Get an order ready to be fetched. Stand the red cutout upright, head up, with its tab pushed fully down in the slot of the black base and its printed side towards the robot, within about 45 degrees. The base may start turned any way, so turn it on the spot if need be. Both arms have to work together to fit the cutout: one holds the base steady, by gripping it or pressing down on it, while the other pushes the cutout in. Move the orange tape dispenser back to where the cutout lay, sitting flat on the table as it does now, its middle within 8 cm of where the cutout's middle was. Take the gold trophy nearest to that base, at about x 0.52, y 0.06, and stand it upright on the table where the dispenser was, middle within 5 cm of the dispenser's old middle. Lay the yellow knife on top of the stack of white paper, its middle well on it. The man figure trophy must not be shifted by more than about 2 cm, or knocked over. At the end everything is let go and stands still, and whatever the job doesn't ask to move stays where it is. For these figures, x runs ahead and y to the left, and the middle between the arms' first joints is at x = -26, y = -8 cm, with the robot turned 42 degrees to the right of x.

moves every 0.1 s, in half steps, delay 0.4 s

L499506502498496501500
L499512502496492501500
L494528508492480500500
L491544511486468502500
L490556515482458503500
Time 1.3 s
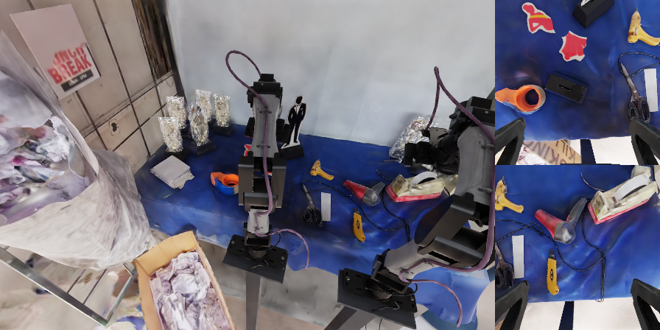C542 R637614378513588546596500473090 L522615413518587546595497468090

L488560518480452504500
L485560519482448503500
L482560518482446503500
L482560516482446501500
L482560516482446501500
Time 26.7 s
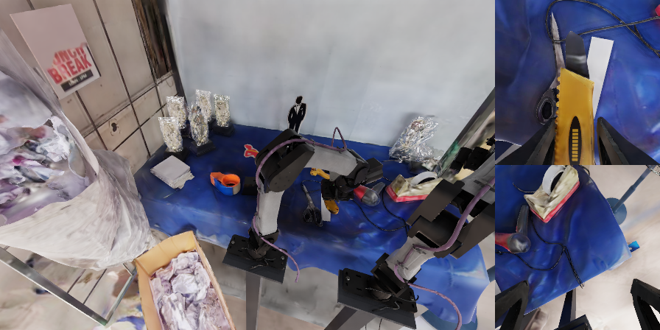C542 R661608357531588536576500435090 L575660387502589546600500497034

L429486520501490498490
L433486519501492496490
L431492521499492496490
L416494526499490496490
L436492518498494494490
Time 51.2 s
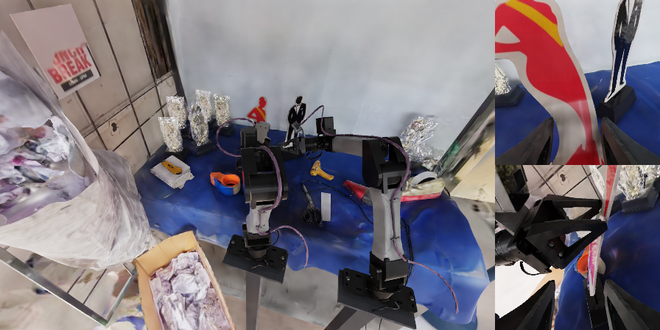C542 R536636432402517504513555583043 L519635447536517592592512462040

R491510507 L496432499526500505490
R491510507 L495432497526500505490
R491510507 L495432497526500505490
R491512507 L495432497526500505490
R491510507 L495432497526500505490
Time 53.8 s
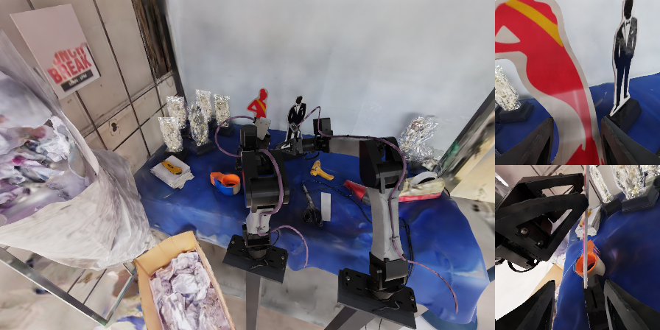C542 R535637433402517504513555583043 L519627447535507593591518464040

R492506502500502500489 L501494502
R484508502500502500489 L501494502
R466516503500504500494 L499494502
R455524502
R461524503
R468524503
R476518505
R478512504
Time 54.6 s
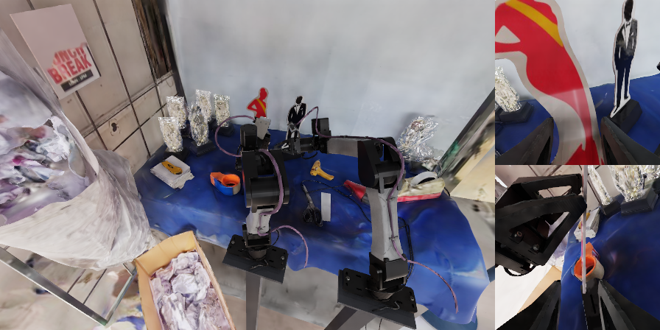C542 R531638434402517505514554583032 L519626447535507593591519464040

R478506502
R478504502
R487500504
R487500506
R487498506
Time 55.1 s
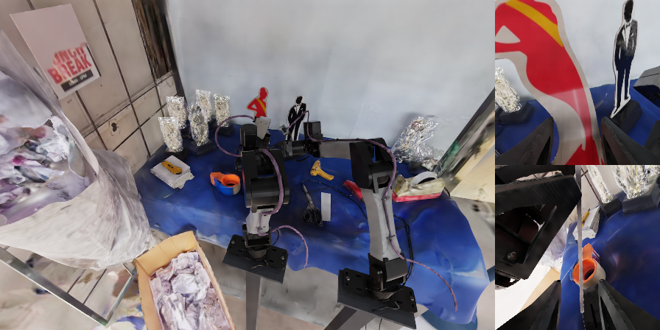C542 R525641434402518506515555582032 L519626447535507593591519464040

R483500505
R485500500
R490500501
hold
R499498502502502499468
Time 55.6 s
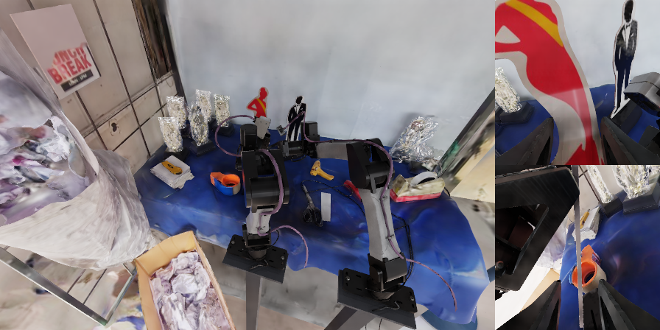C542 R522642435402518506515555582032 L519626447535507593591519464040

R501498502502502499468
R501498502502502499487
hold
hold
L500504500
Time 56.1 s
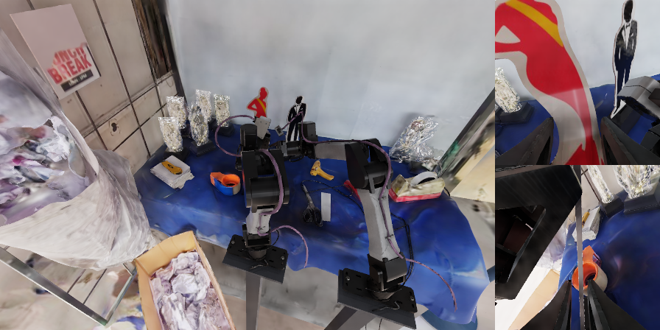C542 R521642435402518506515554583003 L519626447536507593591519464040

hold
hold
hold
hold
hold
hold
hold
hold
L502504499
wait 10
L498502499500500500515
L499502498500500500515
L500502500500500500514
R499492496507496502498 L502506499
R497486497513494503498 L499508498
